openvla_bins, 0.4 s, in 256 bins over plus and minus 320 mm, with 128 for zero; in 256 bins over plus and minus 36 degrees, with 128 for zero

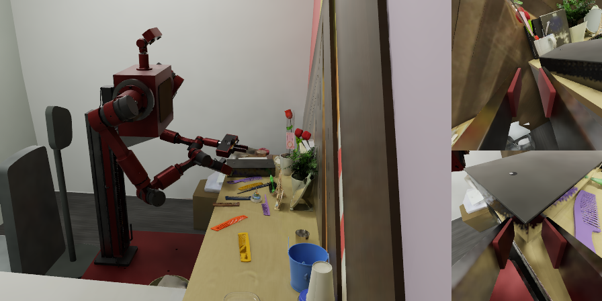R 10 113 2172, 56 34 76, 73 24 -64, 33. L 109 -8 2369, 92 18 -36, -39 61 -69, 20. Camera 882, 0 -94 -34

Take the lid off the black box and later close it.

128 128 128 128 128 128 85 123 132 125 153 173 105 55
